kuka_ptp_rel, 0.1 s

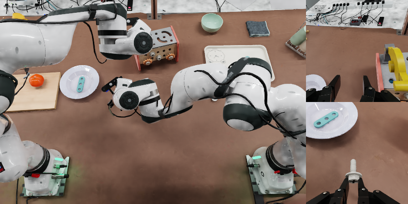R joints 70 44 -3 -91 -50 157 70, 322 202 74, 48 30 -82, 64 -76 10, 20. L joints -58 10 7 -116 56 123 -97, 515 151 274, 65 32 -69, 28 -94 -18, 44. Camera -188 -2 1049, 44 2 -90, -1 -100 -2

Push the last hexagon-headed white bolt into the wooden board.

R: PTP_REL {A1 0.37, A2 -0.57, A3 -0.85, A4 -0.88, A5 -0.64, A6 -0.01, A7 1.17}
R: GRIP(0.2)
L: GRIP(44.3)
